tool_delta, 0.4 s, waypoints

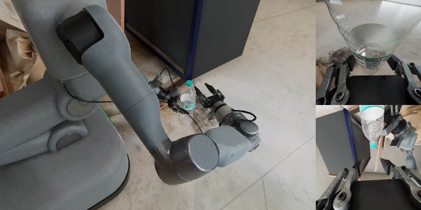R 185 637 687, -39 3 92, -92 -3 -39, 52. L 155 840 743, 86 50 -10, -10 -3 -99, 77. Camera 993, 0 74 67, 100 0 0

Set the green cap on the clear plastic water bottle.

R513516489499505501501 L473506501508497499459
